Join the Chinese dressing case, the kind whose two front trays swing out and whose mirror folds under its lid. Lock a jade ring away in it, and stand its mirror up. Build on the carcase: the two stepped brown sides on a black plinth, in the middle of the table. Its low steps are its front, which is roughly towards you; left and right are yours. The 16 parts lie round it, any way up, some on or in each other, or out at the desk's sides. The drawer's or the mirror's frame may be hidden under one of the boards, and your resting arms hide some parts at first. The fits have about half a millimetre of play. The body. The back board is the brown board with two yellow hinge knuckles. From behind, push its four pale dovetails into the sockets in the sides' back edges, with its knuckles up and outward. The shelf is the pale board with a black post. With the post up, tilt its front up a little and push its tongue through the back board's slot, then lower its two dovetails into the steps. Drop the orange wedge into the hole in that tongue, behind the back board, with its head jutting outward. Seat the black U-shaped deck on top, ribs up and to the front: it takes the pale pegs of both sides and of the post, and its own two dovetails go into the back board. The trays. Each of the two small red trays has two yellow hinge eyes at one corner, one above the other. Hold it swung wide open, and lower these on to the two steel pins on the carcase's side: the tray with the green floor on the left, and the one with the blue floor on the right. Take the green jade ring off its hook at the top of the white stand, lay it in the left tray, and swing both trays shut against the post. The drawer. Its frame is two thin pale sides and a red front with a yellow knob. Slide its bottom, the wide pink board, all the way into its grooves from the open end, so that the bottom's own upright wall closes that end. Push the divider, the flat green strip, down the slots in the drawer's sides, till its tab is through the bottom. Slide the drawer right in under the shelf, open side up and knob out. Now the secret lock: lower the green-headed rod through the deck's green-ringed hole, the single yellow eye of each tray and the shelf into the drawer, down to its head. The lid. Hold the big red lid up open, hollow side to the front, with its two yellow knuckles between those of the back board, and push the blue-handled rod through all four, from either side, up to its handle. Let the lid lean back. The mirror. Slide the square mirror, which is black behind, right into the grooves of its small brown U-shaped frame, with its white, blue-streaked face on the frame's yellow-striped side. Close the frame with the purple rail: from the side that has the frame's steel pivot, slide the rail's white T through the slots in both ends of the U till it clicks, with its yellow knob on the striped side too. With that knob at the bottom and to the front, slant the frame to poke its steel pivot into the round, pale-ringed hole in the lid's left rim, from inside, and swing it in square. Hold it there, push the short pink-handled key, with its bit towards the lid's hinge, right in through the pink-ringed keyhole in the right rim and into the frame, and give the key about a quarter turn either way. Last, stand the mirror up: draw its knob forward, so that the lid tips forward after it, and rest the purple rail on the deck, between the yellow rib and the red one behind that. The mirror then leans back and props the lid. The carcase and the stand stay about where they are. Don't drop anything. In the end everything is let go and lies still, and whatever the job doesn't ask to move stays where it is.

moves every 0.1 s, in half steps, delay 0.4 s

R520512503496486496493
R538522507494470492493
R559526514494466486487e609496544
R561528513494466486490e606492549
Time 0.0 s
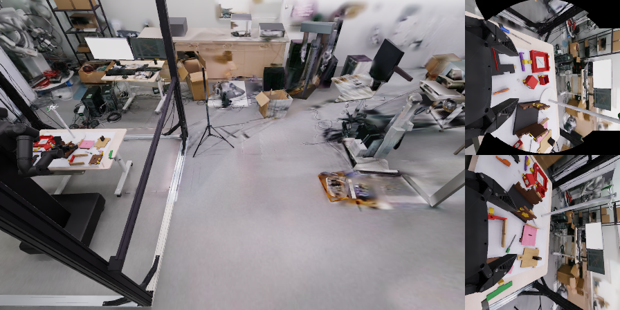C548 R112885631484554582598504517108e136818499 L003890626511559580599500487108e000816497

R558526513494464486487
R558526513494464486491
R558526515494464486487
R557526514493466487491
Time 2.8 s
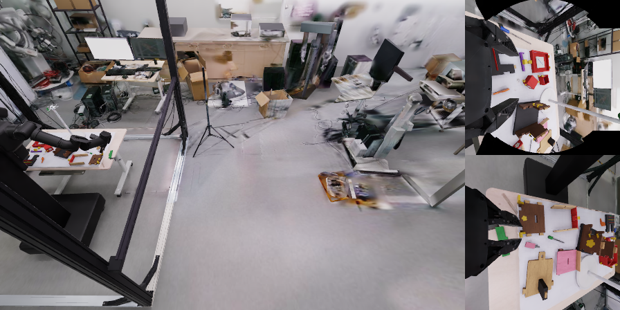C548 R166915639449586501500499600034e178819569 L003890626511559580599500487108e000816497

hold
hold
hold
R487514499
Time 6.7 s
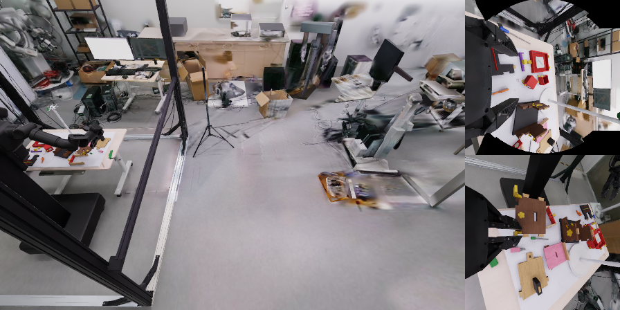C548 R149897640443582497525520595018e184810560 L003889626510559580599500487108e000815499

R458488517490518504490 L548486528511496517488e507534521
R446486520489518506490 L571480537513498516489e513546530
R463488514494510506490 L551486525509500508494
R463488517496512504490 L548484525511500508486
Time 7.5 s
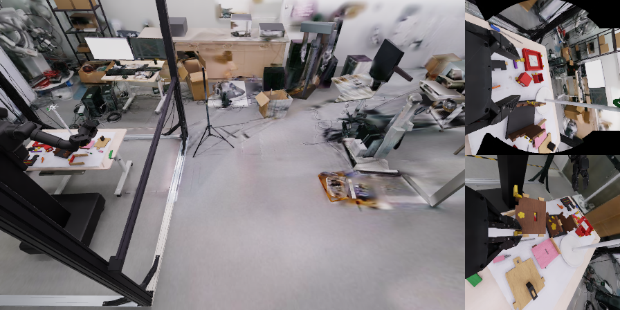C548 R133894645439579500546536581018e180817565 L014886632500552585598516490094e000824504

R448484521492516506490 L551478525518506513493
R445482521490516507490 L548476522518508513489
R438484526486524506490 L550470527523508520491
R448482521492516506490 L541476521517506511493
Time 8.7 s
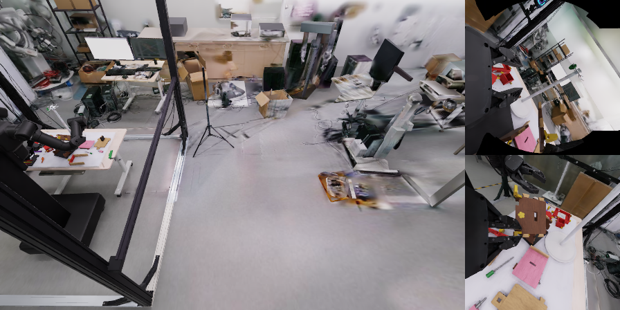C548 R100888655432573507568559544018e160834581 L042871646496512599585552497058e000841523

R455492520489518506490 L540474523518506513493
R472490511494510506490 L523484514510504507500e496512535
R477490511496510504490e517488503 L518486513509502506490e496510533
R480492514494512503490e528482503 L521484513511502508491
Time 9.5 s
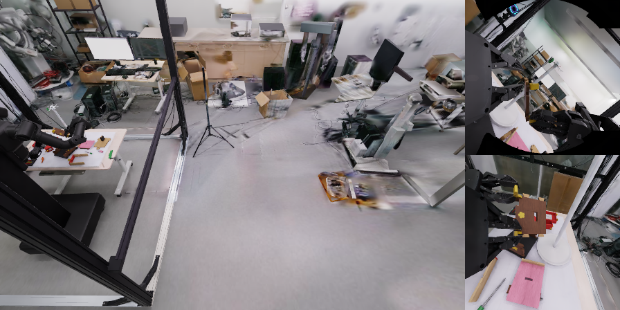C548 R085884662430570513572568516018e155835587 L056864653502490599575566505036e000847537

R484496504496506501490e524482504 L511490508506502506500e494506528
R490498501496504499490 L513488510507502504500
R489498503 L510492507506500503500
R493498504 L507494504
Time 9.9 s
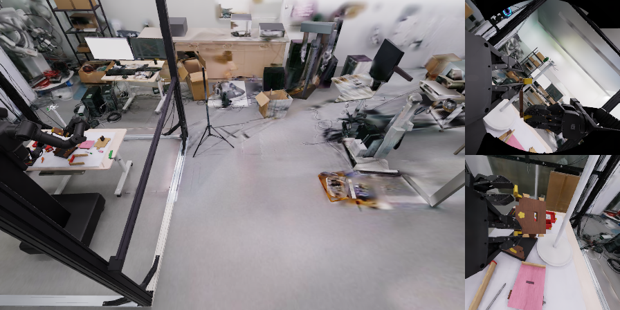C548 R082883663430569515571570511018e156834587 L058862654503487599573568507035e000848540

R496496501 L503496503
R499496501 L500496503
L500496503
L500496503
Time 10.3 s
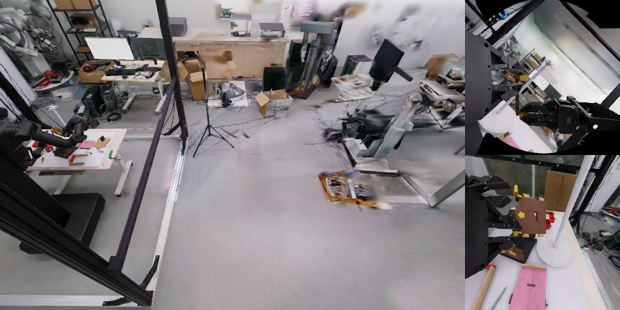C548 R080883663431570515572569509018e158833588 L060861655505484599571569508035e000849543

L500496503
L500496503
L501496501
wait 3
L501496513
L501492524
L501492527
L500496520
L500498514
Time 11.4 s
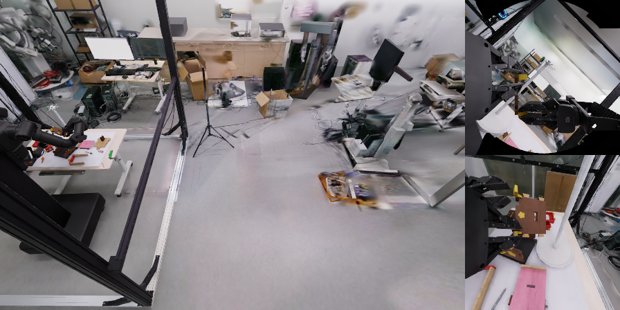C548 R080883663430570515572569509018e158833588 L060861656505483599572569508035e000849543

L500500514e494502523
L500500514e492502525
L501496516
L500498514
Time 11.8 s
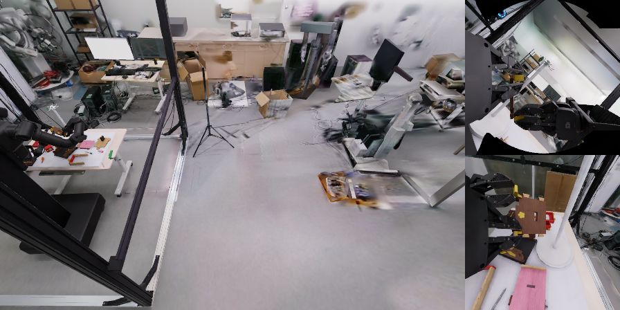C548 R080883663430570515572569509018e158833588 L061859660504483599572569509035e000850547

L500502508497500500466
L500504503497500500466
L500500500500500500475
L500500500500500500483
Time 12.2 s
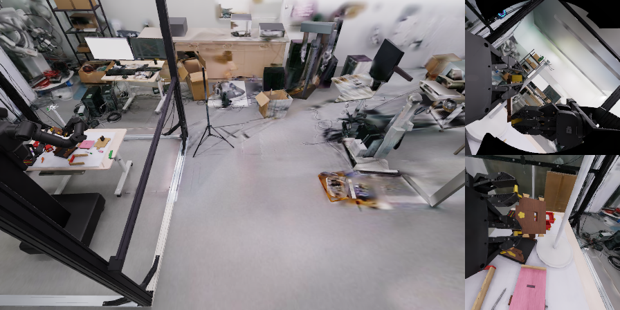C548 R080883663430570515572569509018e158833588 L061858663505483598572569509035e000850549

L500500500500500500483
L500500500500500500483
hold
hold
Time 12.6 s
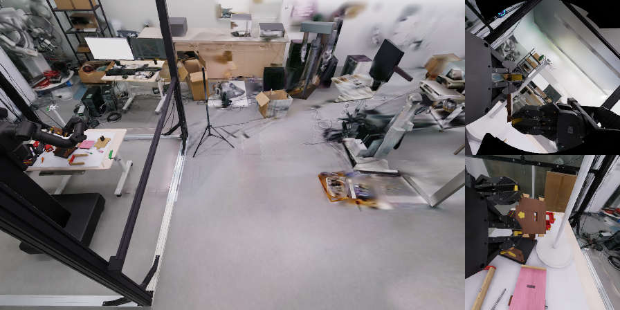C548 R080883663430570515571569509018e158833588 L061859663505484599571569508018e000850550

hold
hold
R500500500500500500517
R500500500500500500517
R500500500500500500514
R500500500500500500506
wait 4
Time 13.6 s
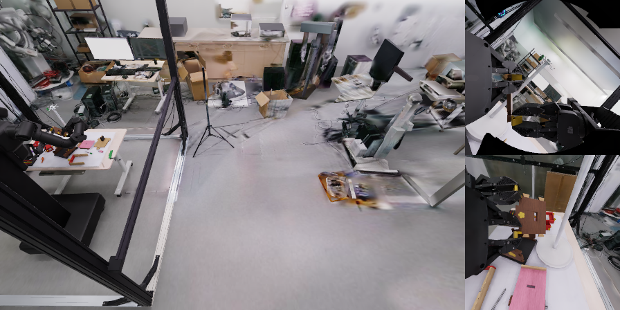C548 R080883663430570515571569509033e158832588 L061859663505484599571569508018e000850550

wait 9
R523480494
R542460489
R545464494
R532482473507510487500 L503500503494498492490
R525494452513518479500e542498412 L507500507489498486490
R517504429513518476500e535502397 L513494510483496477490e518504507
R517514429514518472500 L513494513480494472490e524504507
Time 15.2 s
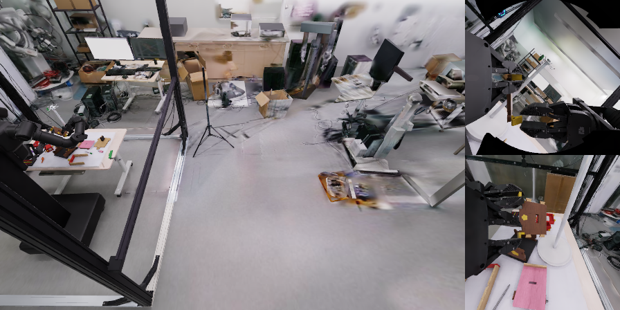C548 R086876662432571517573568508033e164830582 L061859663504485599572569508018e000850550

R503522432514518475500 L518486513482494470490
R493528436514520475500 L517490514479494470490
R479540439513520476500 L514494514477496472490
R466550444511518477500 L511494514477496472490e525502514
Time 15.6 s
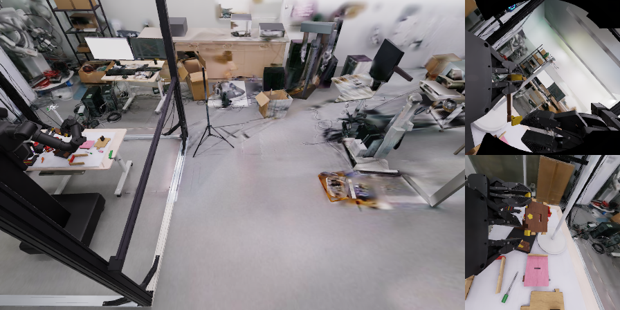C548 R090877653447579532584554505033e167831569 L063860665500496600581559502018e000851549

R470536459506508489500 L506496508487496482490e504502524
R466534463504508490496 L503492514490498487490
R474548472511516480500 L506502514483498483490
R457544461506510489500 L501498513486498483490
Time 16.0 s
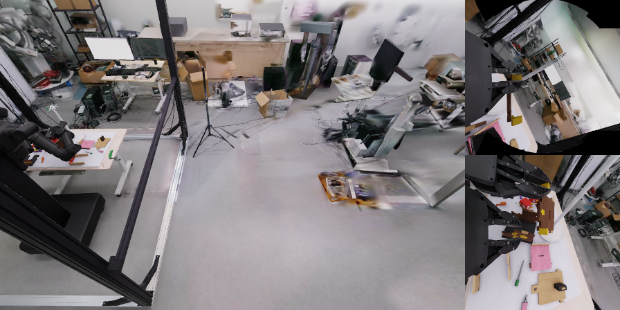C548 R090884644471583548593535496033e161836553 L066860667498514599591541496018e004851549

R459546459504510487500 L500504514484500484490e499502527
R470554468510516479500 L497516517479500485490e496502535
R462548459504510487500 L493500521486500489490
R462548459504510487500 L490506521484500487490
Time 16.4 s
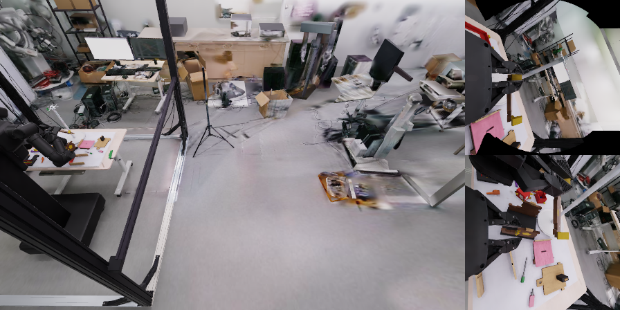C548 R084892638482582555596527491030e151841543 L067860670499523597595531494018e006852553

R469554466511514480500 L492518523479502485490
R463550463506510486500 L487514521483500489490e489500537
R465550462504510484500 L487512524482502487490e482500547
R470552468511516480500 L483520531479504487490
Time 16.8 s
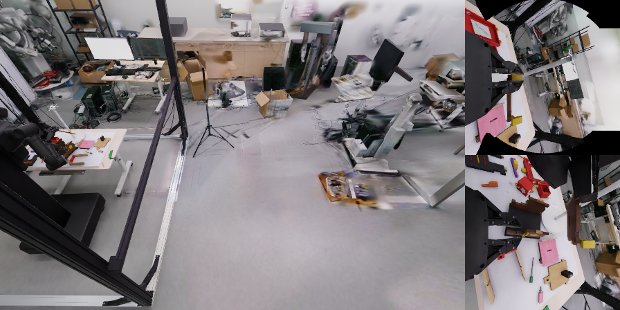C548 R081900635501578563597514482030e140844536 L068864672503537593597520489018e007852557

R465546465507510484500e452510509 L482514527484502490490
R479524479500502494500e487508518 L486520525480502489490
R493504501 L487532527473504487490e496494555
L476538538470504490490e487490572
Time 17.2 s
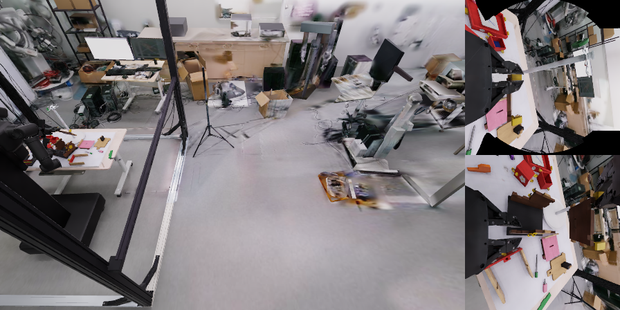C548 R075910629518571568596503472030e130846534 L066869677510551585598508484018e007852563

L463544545472506497490
L463548543473506504490
Re510504518 L469550540473508507490
Re511504520 L480534528483506506490e476478564
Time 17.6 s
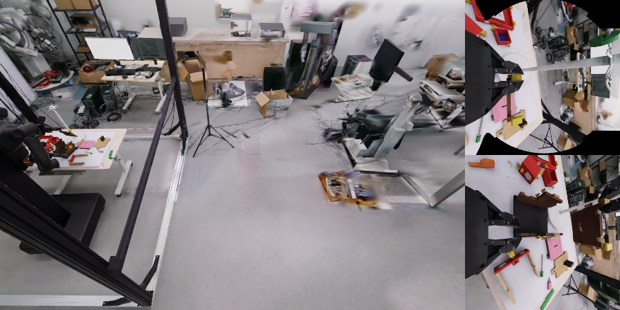C548 R073913626520571568596500471030e126847535 L063877682518567572598496479018e008850574

L477534528486504509490e469474565
L472546526482508513490
L472542526482506513490
L484518518492504506490
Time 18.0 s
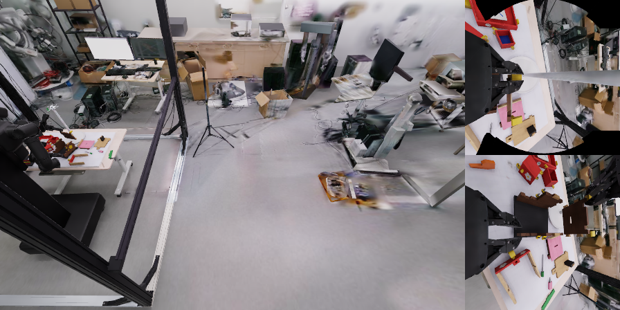C548 R073913626520571568596501471030e127847536 L059885687519577560597495475018e007846586

L503516500496502501490e477488520
L511522489e475492511
L504526490497502506490
Re506502511 L506518491
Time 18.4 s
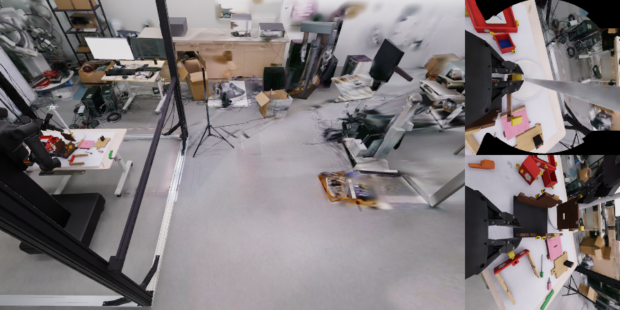C548 R072913626520571568596501471030e128847537 L055893691516585551596499472018e004842596

Re504502513 L506512494
L507512493e480492509
L510514490e476490513
L497514494499500504490
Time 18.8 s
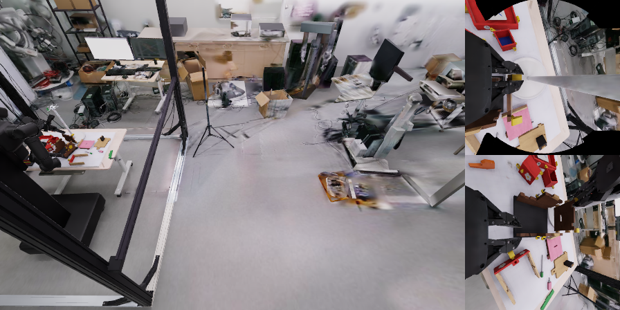C548 R073913626520571567596501471030e128847537 L057897689515586549596500471018e001840598

L501510496
L503506497
Le492494509
Le490494507
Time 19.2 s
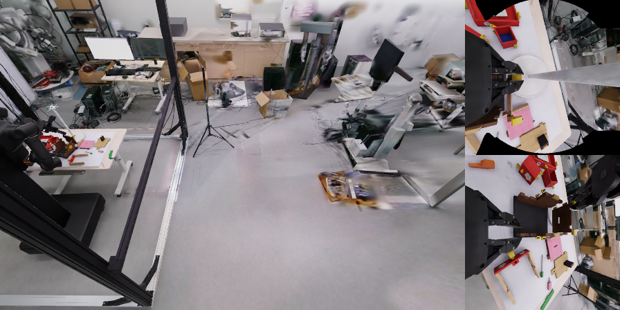C548 R072913626520571568596501471030e129847538 L058899688515586549596500471018e000840599

L494502503
L494500503
L496500501
L496500501
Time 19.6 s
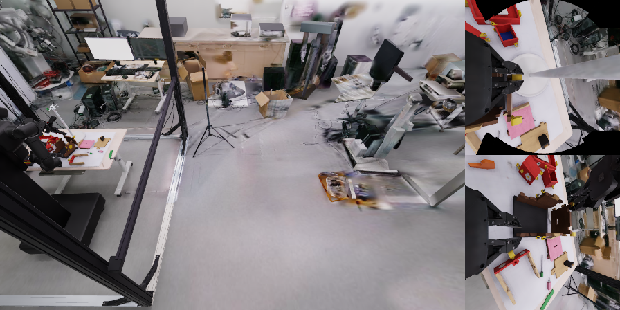C548 R072913626520571568596501471030e129847538 L060900687515586548596499471018e000839599

L496500501
L496500501
hold
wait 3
R504514510
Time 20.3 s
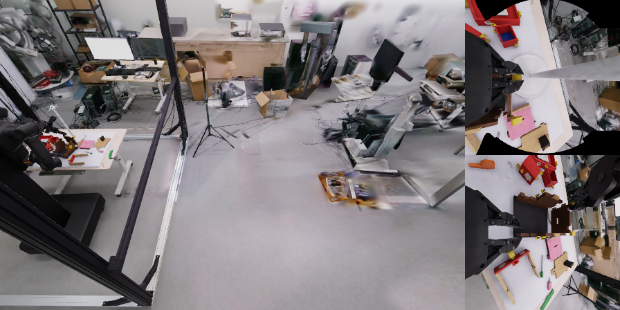C548 R072913626520571568596501471030e129848539 L059900687515586548596500471018e000839599

R509524520501502499500
R510524524
R506518523
R506514520
R506510514e506504520
R504506510e509504520
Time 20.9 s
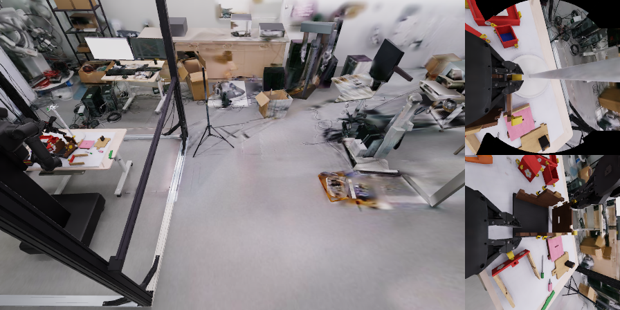C548 R074917629521570568596500471030e128848541 L059900687515586548596500471018e000839600

R503506511
R501508510
R501510513
R501508510
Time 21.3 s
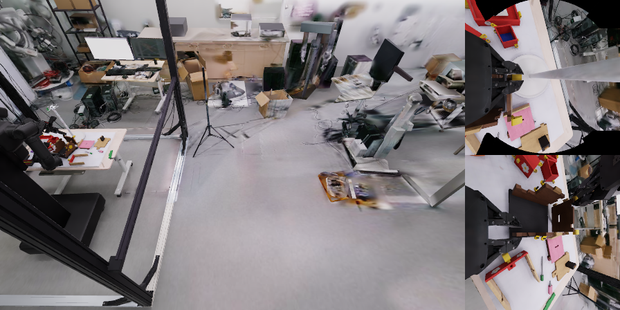C548 R075919631521570568595500470030e128849543 L059900687515586548596500471018e000839600

R501502507500500500470
R500500503500500500470e504502510
R500498503500500500479e504500510
R501498504501500499491
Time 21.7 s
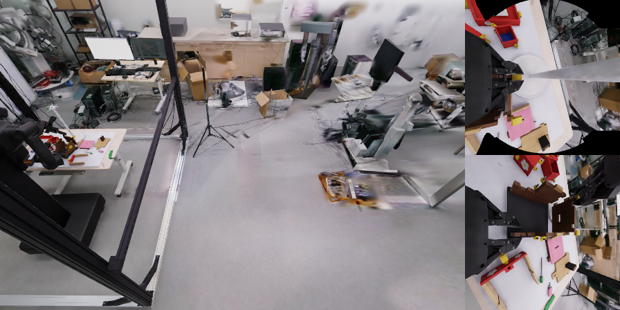C548 R075921633521570568596500471030e128849545 L059900687515586548596500471018e000839600

R501498504501500499490
R500498503500500500490
hold
hold
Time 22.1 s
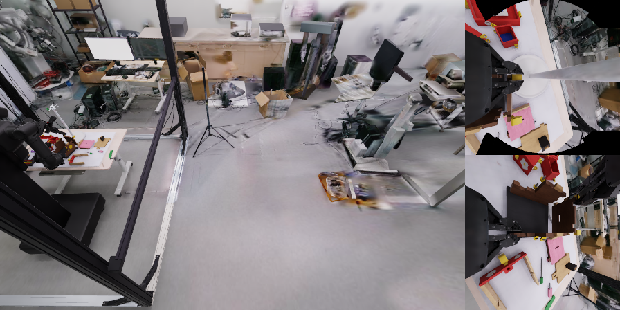C548 R075921633521571568596500471010e129849546 L059900687515586548596500471018e000839599

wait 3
L497504492
L494506483499500501490
L494508480
L499504487e482494504
L497504489497500500490e479492507
L493504490
L496504487
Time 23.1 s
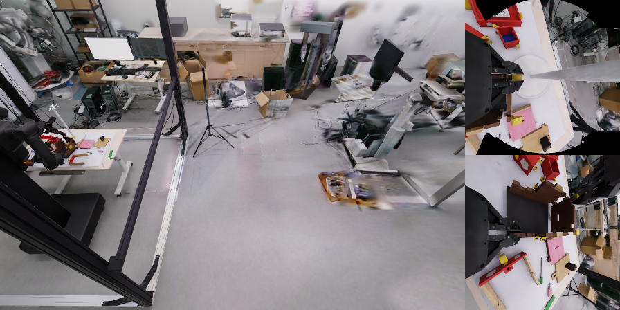C548 R075921633521571568596500471010e129849546 L058900685514587548596501471018e000839599

L496506484
L499504487
L500502494e489494506
L501502496e492492509
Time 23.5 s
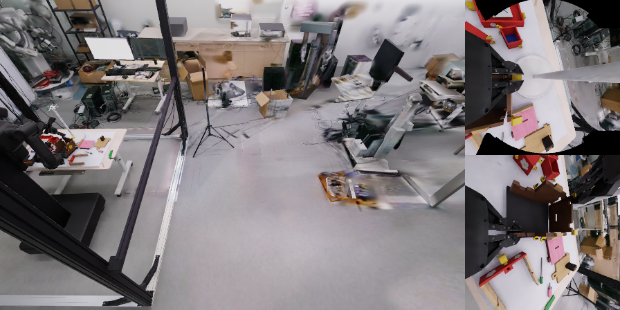C548 R075921633521571568596500471010e129849546 L057901683514587547596500471018e000839599

hold
hold
hold
hold
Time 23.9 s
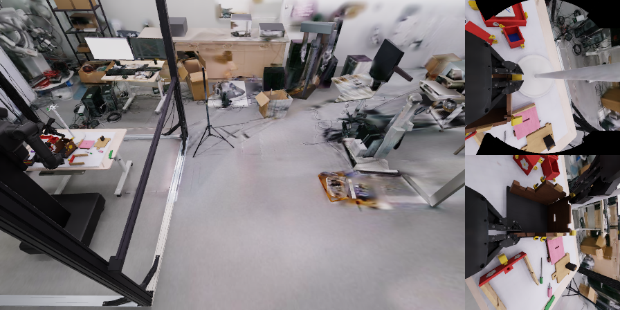C548 R075921633521571568596500471010e129849546 L057901682514587547596500471018e000839598

L499502499
L497502497
L500502494
L503502494
L500504494e490492507
L496504496e486490509
L499502496
L503502494
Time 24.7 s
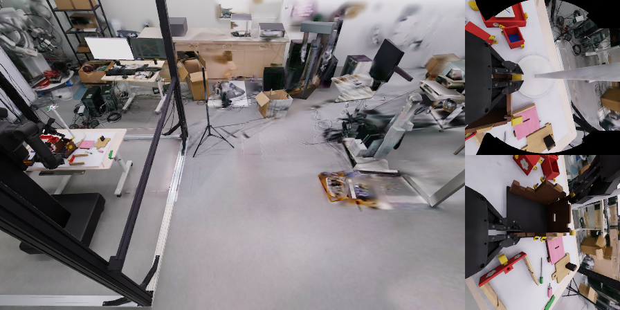C548 R075921633521571568596500471010e129849546 L057901681514587547596500471018e000839598

L499502496
L496502496
L499502496
L503502494e493494507
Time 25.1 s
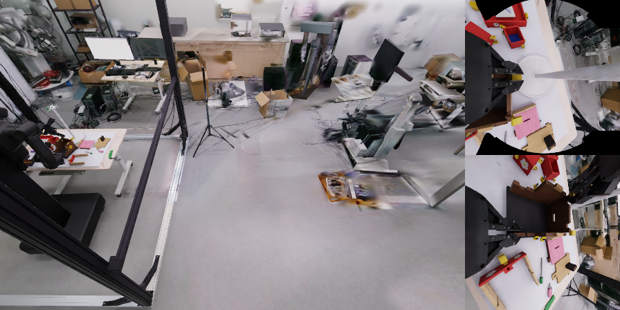C548 R075921633521571568596500471010e129849546 L057901681514587547596500471018e000838599

L500502494e490492507
L497504494
L499502496
L499502496
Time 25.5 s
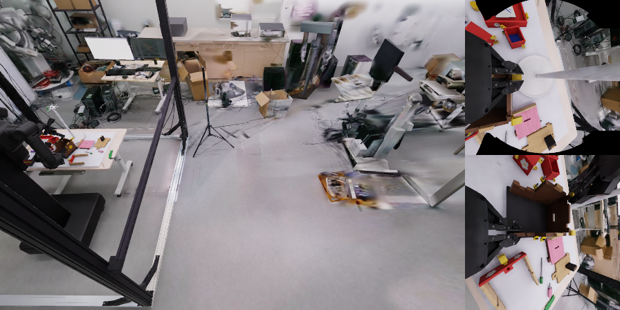C548 R075921633521571568596500471010e129849546 L057901681514587547596500472018e000838599

L499502496
L500502497
hold
hold
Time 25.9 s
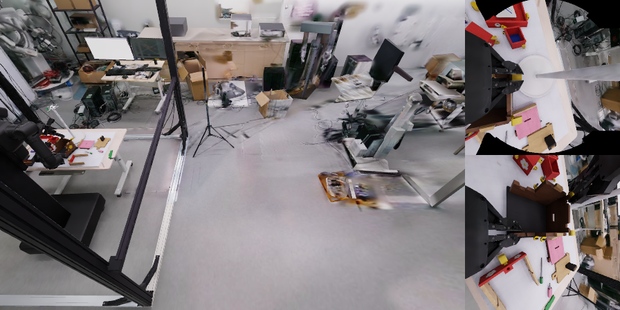C548 R075921633521571568596500471010e129849546 L057901680514587547596500471018e000837599

hold
hold
L499502493
L497502489
L497502492
L499502496
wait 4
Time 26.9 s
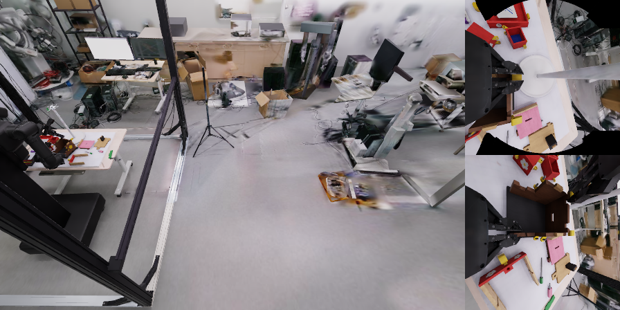C548 R075921633521571568596500471010e129849546 L056901679514587547596500471018e000837598

R500500500500500500516
R500500500500500500516
R500500500500500500514
R499504496500500500506
R499504496
R497504494
R497502494
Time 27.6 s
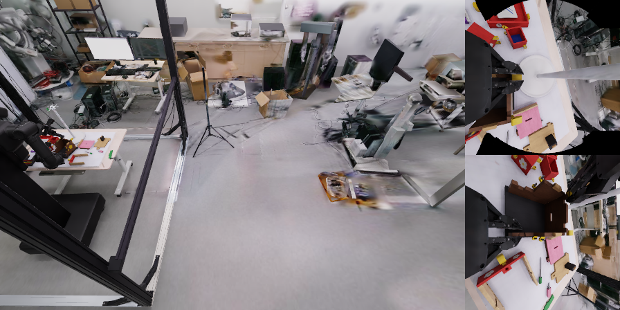C548 R075920634521570568596500471023e129849546 L056901679514587547596500471018e000837598

R497502494
R497502494
R499504496
R499504496
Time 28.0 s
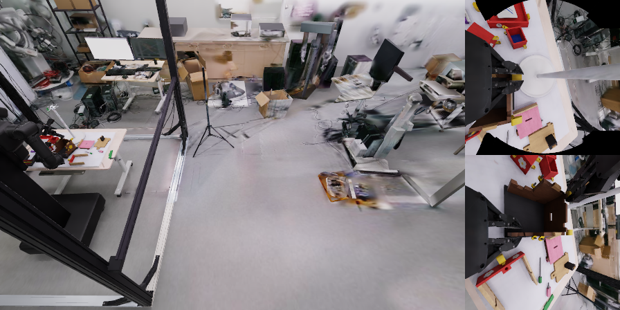C548 R075921634521570568596500470024e129849546 L056901679514587547596500471018e000837598

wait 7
L500500500500502500517
L500500500500502500517
L500500503500500500515
L504494507501498499507
L507494504
L509494506
L510494504
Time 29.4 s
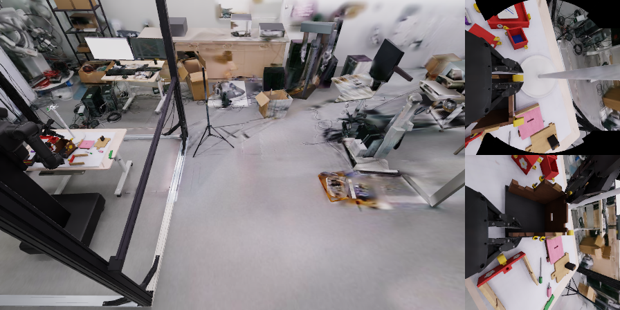C548 R075921634521570568596500470024e129849546 L055902678514587547595501470032e000837598

L510494504
L507494504
L507494504
L507494504
L507494504
L507494504
L507494504
L503496506
L501496504
L500498503
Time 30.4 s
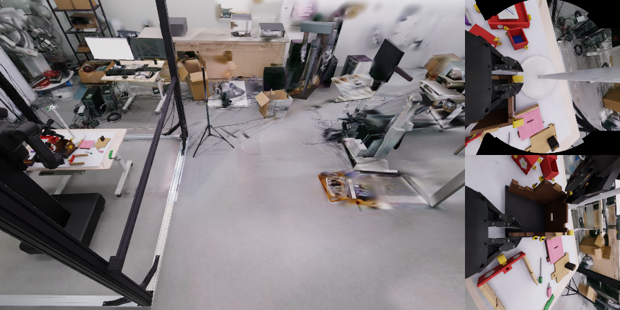C548 R075921634521570568596500470024e129849546 L055902678514587546596500471033e000837598

L499498504
L499498504
L499498504
L499498504
L499498504
L500498503
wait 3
R491474475 L491470486
R484448451 L482442470
R490446453497498500500 L452458480
R508456469496500499500 L431486493
R517462483 L426500497
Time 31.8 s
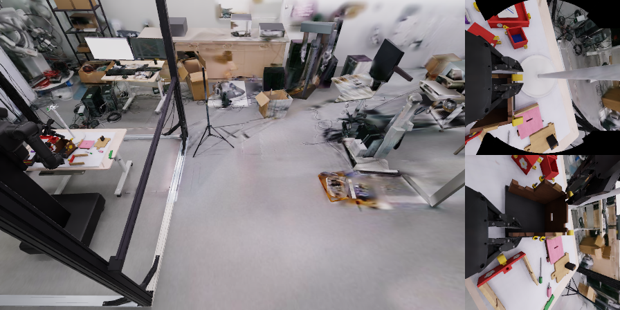C548 R075919632522570568595499470024e129849545 L056900677514587547596500471033e000837597

R535470501494502497500e513492479 L432498497
R555476518491504494500e517492483 L426500497
R569476529491506494500 L421502500
R564482538492502497500 L422502499
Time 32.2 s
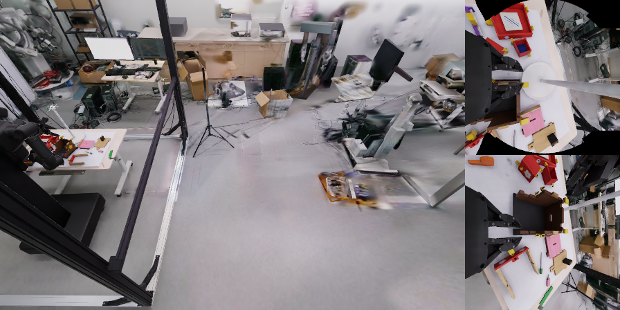C548 R075909625522571567595498470024e133847541 L045894675514587547596500471033e000836594

R561488549492500500500e520496508 L422500499
R561488555494500500500e513498510 L422500499
R560494554493500501500 L424500497e460482475
R557498556492498503500 L424502497e462482473
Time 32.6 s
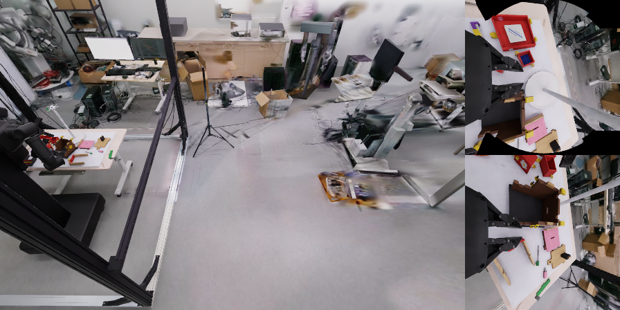C548 R085906628524576561595493470024e136846540 L031894675515587547596499470033e000832590

R558494566494498503500 L424502497
R558494566494498503500e511502537 L422500499
R558496563493498501500e506502537 L422500499
R557496562492498503500 L422500499
